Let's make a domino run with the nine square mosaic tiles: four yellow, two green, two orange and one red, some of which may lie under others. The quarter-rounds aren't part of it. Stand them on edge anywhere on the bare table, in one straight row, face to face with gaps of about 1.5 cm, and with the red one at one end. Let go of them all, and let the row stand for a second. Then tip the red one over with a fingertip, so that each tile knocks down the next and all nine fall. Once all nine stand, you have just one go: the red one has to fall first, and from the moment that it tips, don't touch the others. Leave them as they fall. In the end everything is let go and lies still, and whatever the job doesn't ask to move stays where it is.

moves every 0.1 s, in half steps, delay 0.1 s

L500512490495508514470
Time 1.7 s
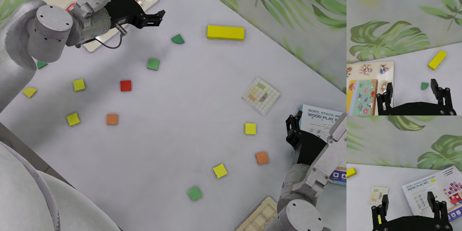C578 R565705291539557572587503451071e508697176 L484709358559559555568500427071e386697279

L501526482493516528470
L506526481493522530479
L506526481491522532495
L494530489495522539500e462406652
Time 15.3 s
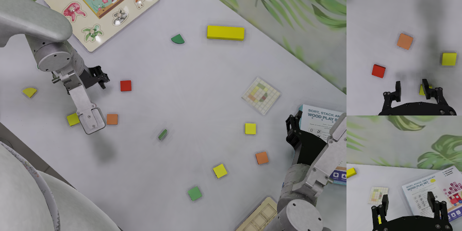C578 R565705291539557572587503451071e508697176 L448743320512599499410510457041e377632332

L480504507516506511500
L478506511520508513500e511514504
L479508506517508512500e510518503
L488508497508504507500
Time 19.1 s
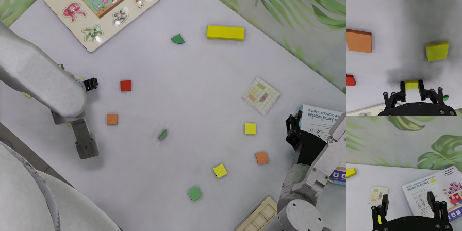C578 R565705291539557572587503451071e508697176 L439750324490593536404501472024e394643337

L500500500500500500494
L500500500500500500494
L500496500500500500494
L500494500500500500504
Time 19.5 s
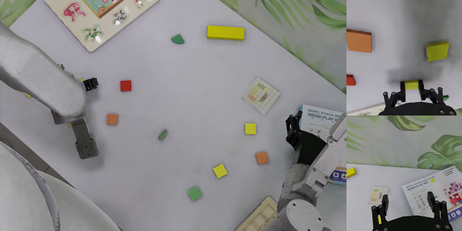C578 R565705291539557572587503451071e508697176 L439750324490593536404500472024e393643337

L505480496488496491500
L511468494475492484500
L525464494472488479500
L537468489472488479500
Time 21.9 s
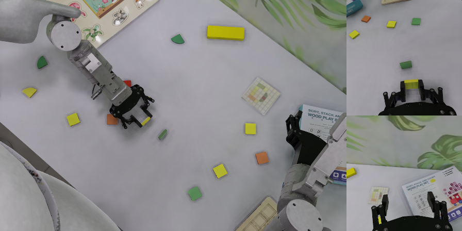C578 R565705291539557572587503451071e508697176 L480744301559560446429507430024e381653330

L512506493484494489500
L510512493483494490500
L508510494487494492500
L505510494482492489500
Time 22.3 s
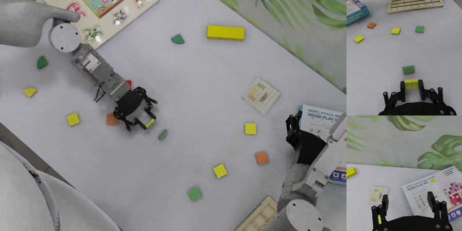C578 R565705291539557572587503451071e508697176 L482744300566549443433505426024e383658329

L510508493474490485500
L504512495481494492500
L500510497494498499500
hold
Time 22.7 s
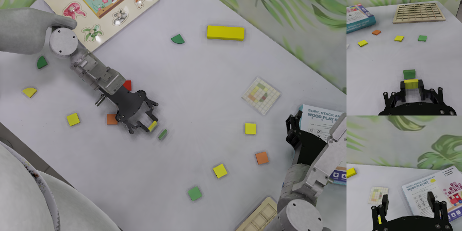C578 R565705291539557572587503451071e508697176 L483745299571538441436500423024e385662328

hold
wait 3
L502504496
L507506492
L508508491
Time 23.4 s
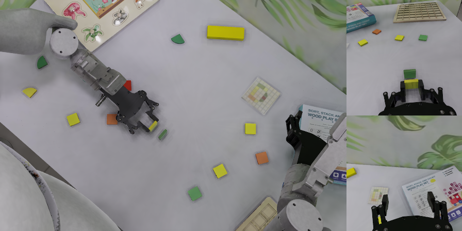C578 R565705291539557572587503451071e508697176 L484746299571538441436500423024e386662328

L505510496
L502510499
L500508500
L500506500
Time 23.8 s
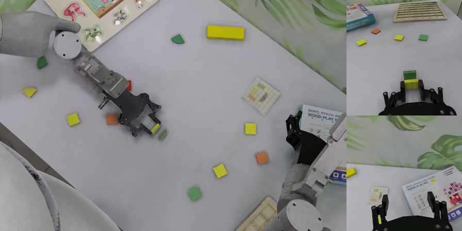C578 R565705291539557572587503451071e508697176 L485747298571538441436500423024e387664327

L498506501
L498506501
L497508500
L497508500
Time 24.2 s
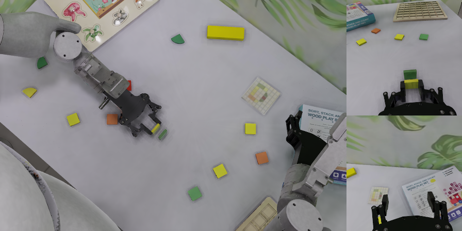C578 R565705291539557572587503451071e508697176 L485748298571537441436500423024e387664327

L500500500
hold
hold
hold
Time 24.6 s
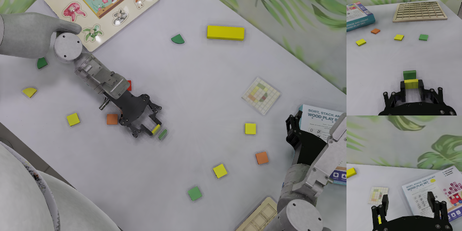C578 R565705291539557572587503451071e508697176 L485748297571537441436500423024e387664327

hold
L498500501500500497517
L498500501499500498517
L486494508501492514513
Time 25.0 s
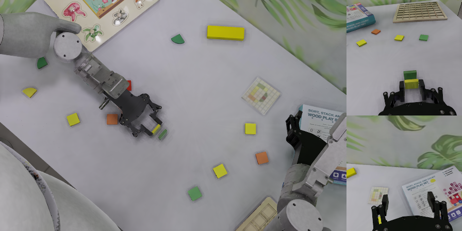C578 R565705291539557572587503451071e508697176 L485747298572537441436500423032e387663327

L477484512503486528500
L472474516507484530500
L470474513506482528500
L466476511505482529500
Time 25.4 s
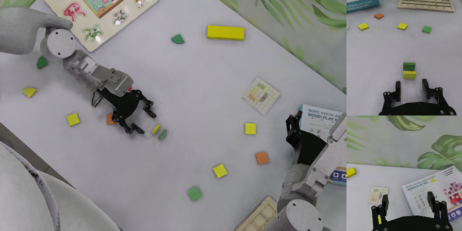C578 R565705291539557572587503451071e508697176 L480746300568553450445491417040e379656328

L464480509505482529500
L466482508505482529500
L465484507505484529500
L465486504505484529500
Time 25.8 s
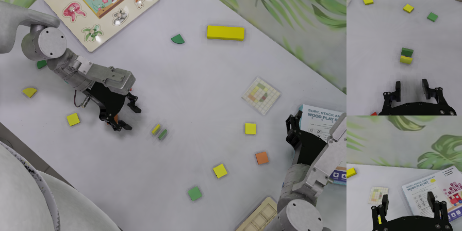C578 R565705291539557572587503451071e508697176 L472744302559570460460483410040e371647327

L466486505505482529500
L466488505505482529500
L466488505506484528500
L465490504507484530500
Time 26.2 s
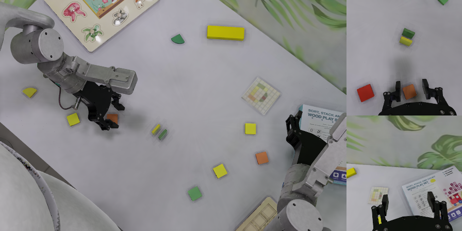C578 R565705291539557572587503451071e508697176 L462743303543585471479478405040e367643325

L467492503506482531500
L467494503505482529500
L468496501505484529500
L467498500505484529500
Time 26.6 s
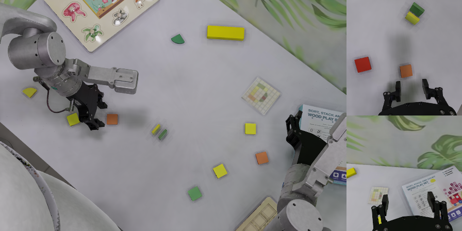C578 R565705291539557572587503451071e508697176 L452742304524595479498479402040e368642326

L468498501506484528500
L466502498505484529500
L465506497505484529500
L483504498502490516500
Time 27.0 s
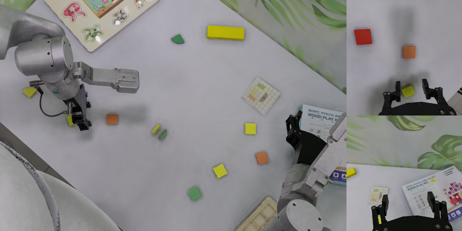C578 R565705291539557572587503451071e508697176 L445743304507599484513484402040e370644327

L486506501502490513500
L478510501503488520500
L480510500503490520500
L494506502502494509500
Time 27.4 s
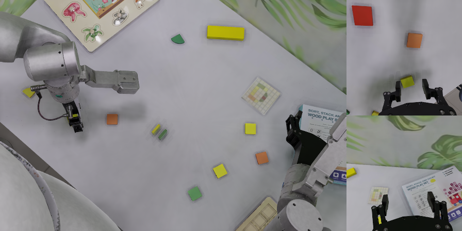C578 R565705291539557572587503451071e508697176 L440744304494599486522488403040e374646329

L495506504503492510500
L491508502504488515500e537494519
L494510502503488518500e545492523
L495506506505492514500
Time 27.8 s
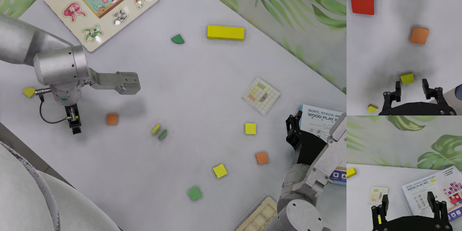C578 R565705291539557572587503451071e508697176 L438745303485598487529491405040e380647331

L499510506506490518500
L497512502505484526500
L502510506503490518500e564484522
L505504506502496506500e534478515
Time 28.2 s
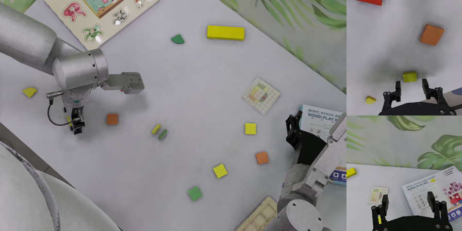C578 R565705291539557572587503451071e508697176 L436747303471595487537499407040e389647335

L503500510
L502500503
hold
hold
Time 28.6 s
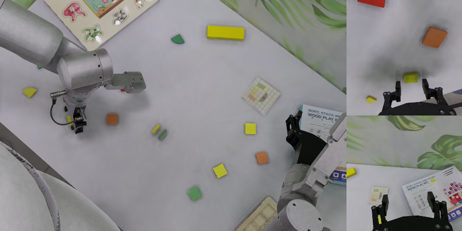C578 R565705291539557572587503451071e508697176 L436747304470595488537500407040e393645336

hold
hold
L503506500502498499500
L504512502502496499500
L502512499
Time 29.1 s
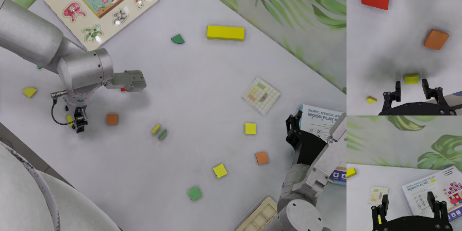C578 R565705291539557572587503451071e508697176 L437748304470595488539501408040e393645336

L502512499e520484507
L500514497e524482509
L499508506
L500504503
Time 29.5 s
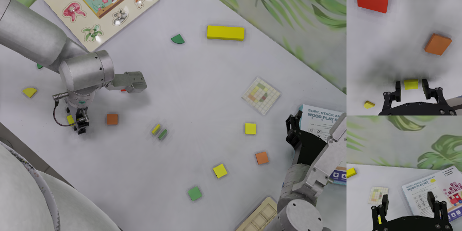C578 R565705291539557572587503451071e508697176 L437750304471595488539500408040e396644337

L500504500
L502504499
L500506497e512492503
L500500500
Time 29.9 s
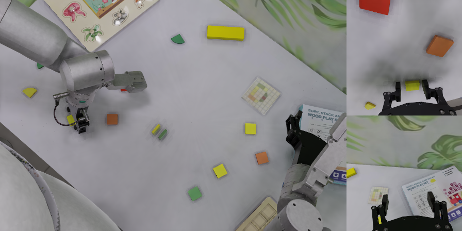C578 R565705291539557572587503451071e508697176 L437751304471595488539501408040e396644337

L500500500
L500498500
hold
hold
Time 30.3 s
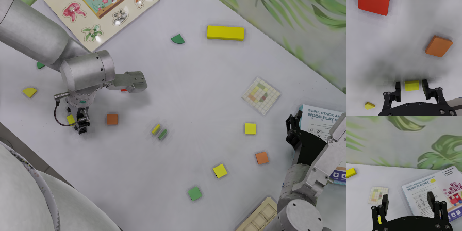C578 R565705291539557572587503451071e508697176 L437751304471595488539501408040e398642338

L499500498500500500494
L499500498500500500494
L499500498500500500488
L499500498500500500488
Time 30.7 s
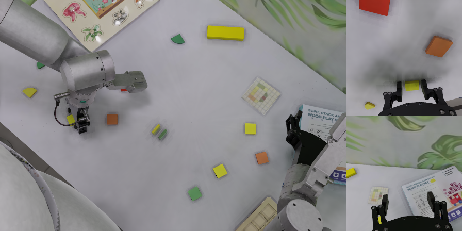C578 R565705291539557572587503451071e508697176 L437751304471595488539501408033e398642338

L500500500500500500488
L500500500500500500488
L500500500500500500488
L500500500500500500488
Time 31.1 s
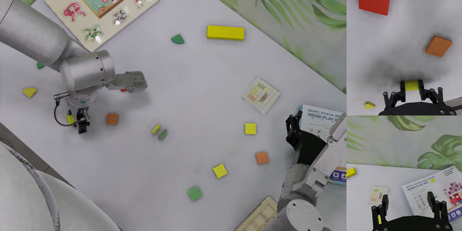C578 R565705291539557572587503451071e508697176 L437750304471595488539501408024e398642338

L500500500500500500494
L500500500500500500494
L500498500500500500494
L500494500500500500504
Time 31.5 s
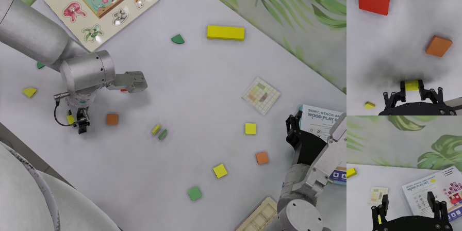C578 R565705291539557572587503451071e508697176 L437750304471595488539501408024e397642338

L506480501496508485500
L511470502495516471500
L518468501495516466500
L524470499495516466500
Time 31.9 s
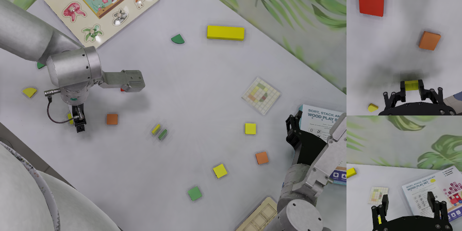C578 R565705291539557572587503451071e508697176 L440746305485598488530493405024e387640335

L528476501495516466500
L530482500493518468500
L532486499494518469500e461484482
L532490499494516469500e468486484
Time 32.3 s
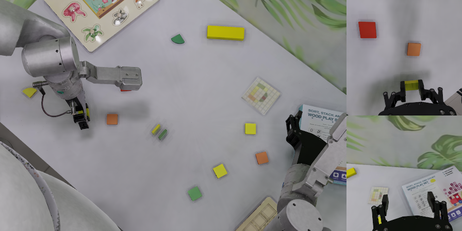C578 R565705291539557572587503451071e508697176 L446742305505599485516484403024e376637331

L534492502495516466500
L535494503495516466500
L534496502494516469500
L534500505494518469500
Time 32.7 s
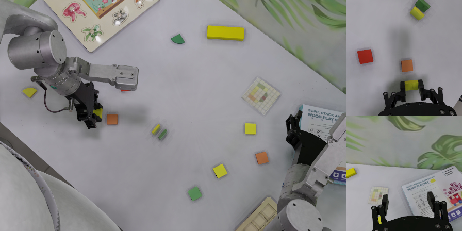C578 R565705291539557572587503451071e508697176 L454741305527594479498479402024e370636328

L534502505496518468500
L530504503496516468500
L530506500494516469500
L530510500495516471500
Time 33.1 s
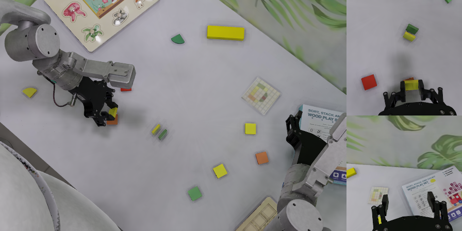C578 R565705291539557572587503451071e508697176 L462740305546584471480478404024e369636328

L532510499495518471500
L530512497494518469500
L530514497494518469500
L528516497494518469500
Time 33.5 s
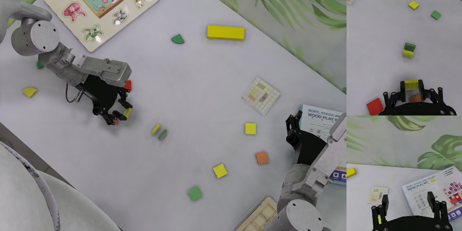C578 R565705291539557572587503451071e508697176 L470741305561570462463482409024e373639329

L526516495495518471500
L524516495496514475500
L518514494497512482500e521536502
L514512495498512484500e519534498
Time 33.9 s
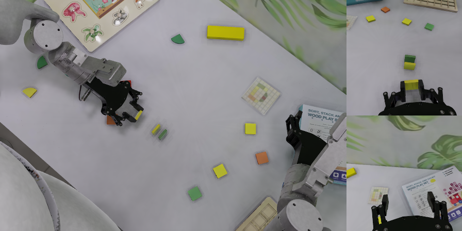C578 R565705291539557572587503451071e508697176 L475742304568555452450488414024e380646332

L512510496497510482500
L511512494497510482500
L508510497498508487500
L508508494497510482500
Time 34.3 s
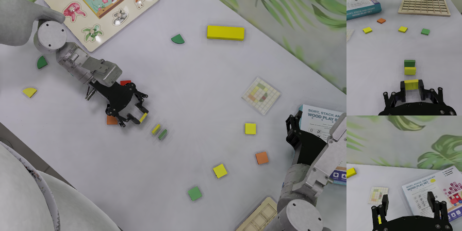C578 R565705291539557572587503451071e508697176 L478744303571545446442494419024e384652332

L510508493495514474500
L505512494497510482500
L502510499499504496500
hold
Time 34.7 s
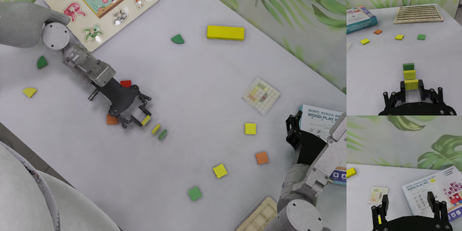C578 R565705291539557572587503451071e508697176 L479745302572534440436500423024e389658331

hold
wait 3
L503504498
L507508492
L508508491
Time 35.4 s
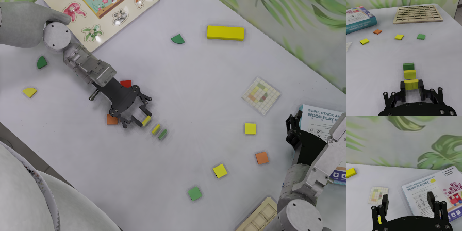C578 R565705291539557572587503451071e508697176 L480745302572534440436500423024e390658331

L506508495
L503508498
L500508500
L500506500
